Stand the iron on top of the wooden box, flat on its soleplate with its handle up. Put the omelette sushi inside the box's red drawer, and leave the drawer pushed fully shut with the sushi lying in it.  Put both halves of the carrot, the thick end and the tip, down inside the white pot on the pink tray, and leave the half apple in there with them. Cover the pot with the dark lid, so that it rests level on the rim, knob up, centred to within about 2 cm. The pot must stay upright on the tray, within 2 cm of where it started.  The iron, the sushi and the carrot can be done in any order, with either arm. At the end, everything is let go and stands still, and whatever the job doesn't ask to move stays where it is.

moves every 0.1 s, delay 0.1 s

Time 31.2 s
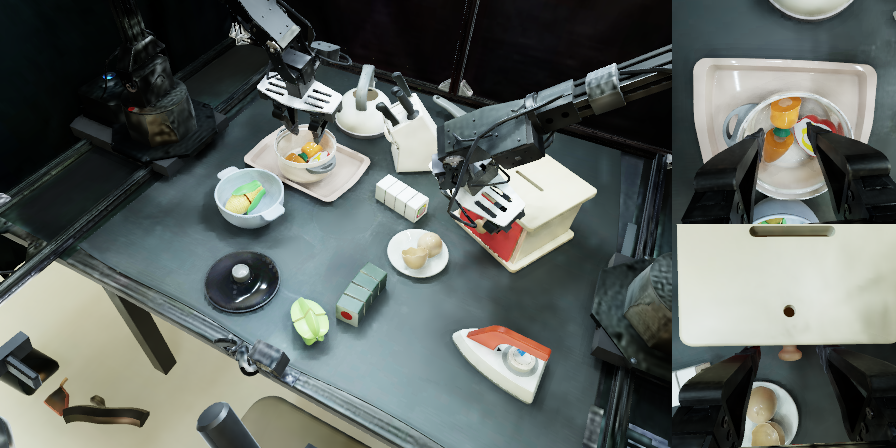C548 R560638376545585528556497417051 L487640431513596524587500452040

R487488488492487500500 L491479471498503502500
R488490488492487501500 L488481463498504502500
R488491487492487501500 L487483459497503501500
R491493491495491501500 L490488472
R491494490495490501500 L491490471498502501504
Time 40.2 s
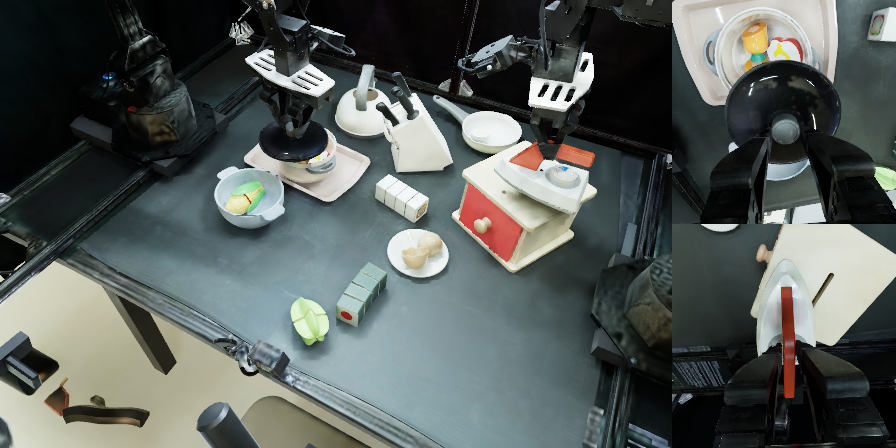C548 R575607376509599492553502585010 L483625415505600507578501437025

R501495516 L504501519
R501496515 L503502516
R500496513 L502502514
R501496513 L503502513
R501496512 L503502512
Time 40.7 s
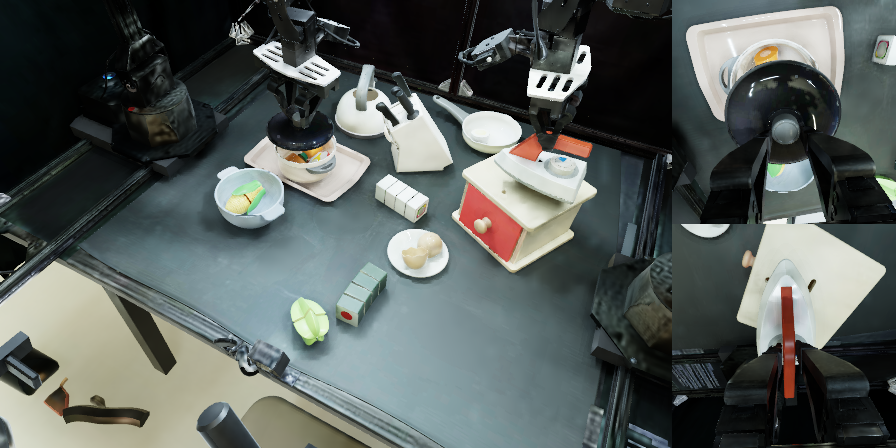C548 R576607381508599492553502585010 L485626421505600507578501437025

R501496512 L502502511
R501496512 L502502511
R500495511 L502502511501500499490
R500494510 L501501509
R499494507 L501501506
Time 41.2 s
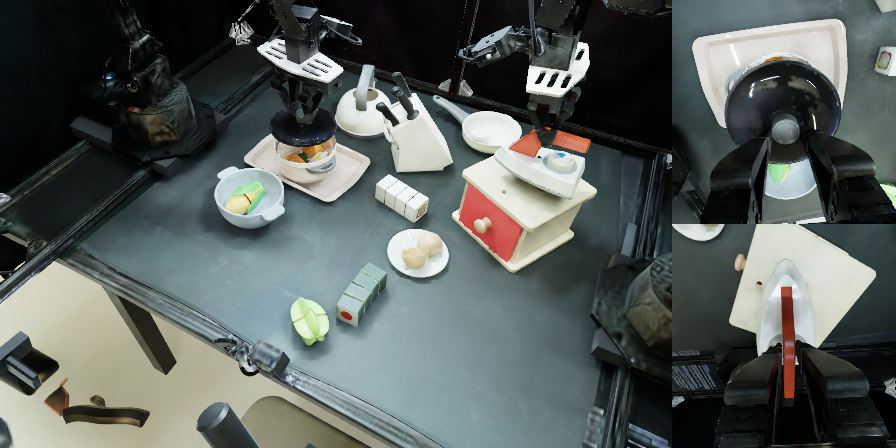C548 R576608384508599492553502585010 L486626424505600507578500437025

R499495506 L500501504
R499495505 L500501504
R499495506 L499501504
R499494505 L499500504
R500496504 L500500503
R500497502
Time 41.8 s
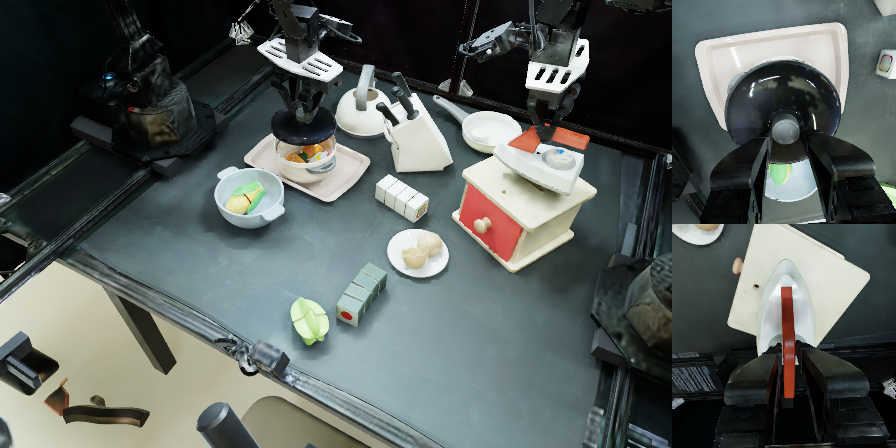C548 R576607385507599493553502585010 L486626425505600507578500437025

hold
hold
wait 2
R503507500501500500491 L500509497
R505515501 L500518495500501501490
R505520500 L500523495
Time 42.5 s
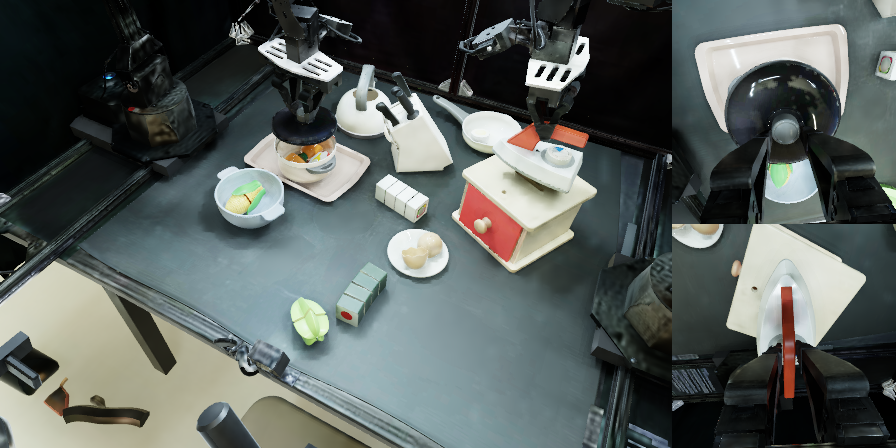C548 R576608386507600494553501585010 L486628425506600507577500437025

R505521499 L500525496
R503520497 L499522497
R503519497 L499520497
R502514497 L498514497
R502510497 L498508497
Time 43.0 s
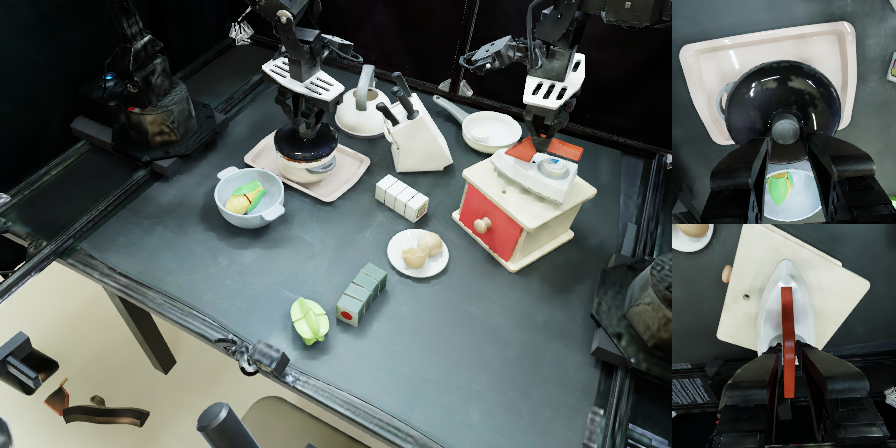C548 R577614386506600496554500584010 L487636425506600507577500436025

R502507496499500498523 L498505498500500501521
R503506496499500498523 L498504497500500501521
R502506496499500499517 L499503498500500501515
R502506496 L498504497
R501504497 L498502498
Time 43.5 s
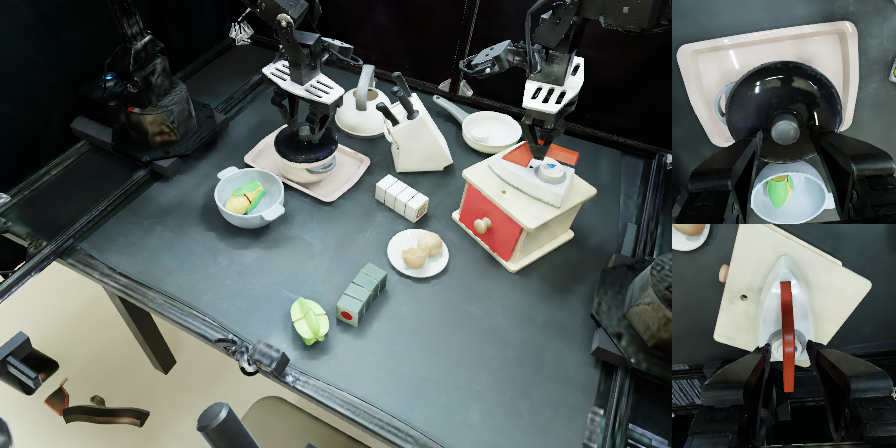C548 R578615386507600495553500585032 L487637425506600507577500436045

R500502498 L498502498
R500502498 L498502498
R499489499 L498490499
R499477500 L499478500
R495464503501500502500 L500462498
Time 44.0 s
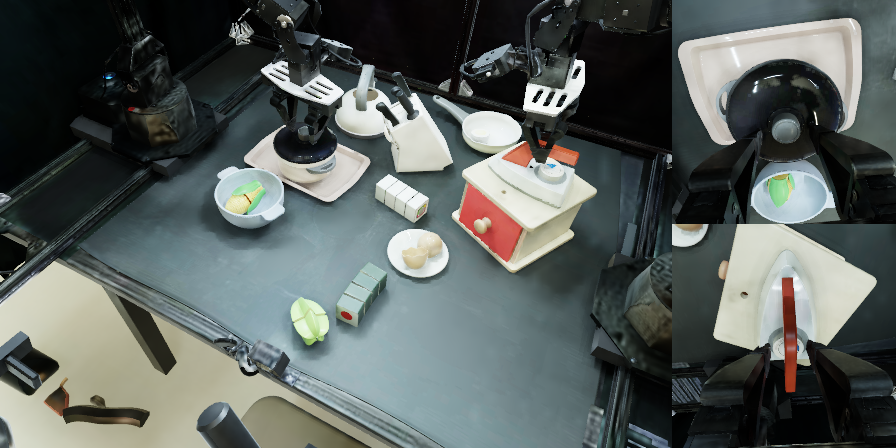C548 R578614385509599493554501584032 L485636425502600508577503437045

R491457506504500504500 L503449496499500498500
R494458504504500505500 L501457490
R497462502504500505500 L499468488
R499468500504499505500 L499477487499500497500
R499472501504500504500 L500481489499499497500
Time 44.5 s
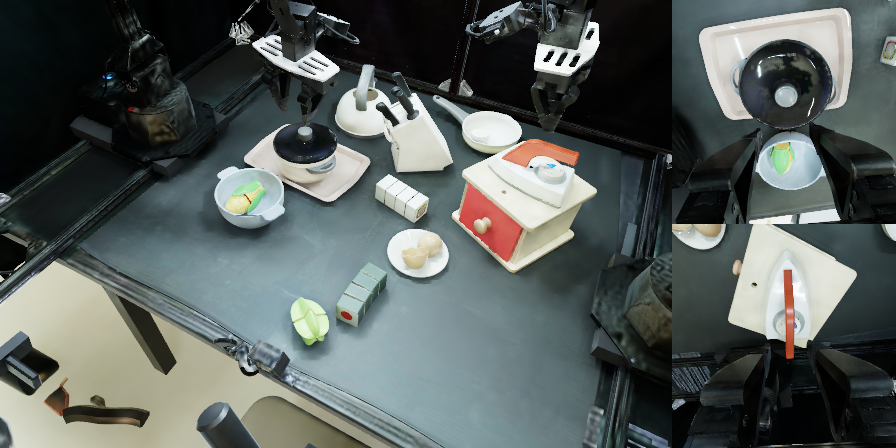C548 R577600386504600496554501584032 L483623421501600508577504437045

R500478502503500503500 L502484492499499497500
R503486500502500503500 L502489493499500497500
R505492498502500502500 L503492493499500496500
R507495497 L502494493499500496500
R508498496 L502496494499500496500
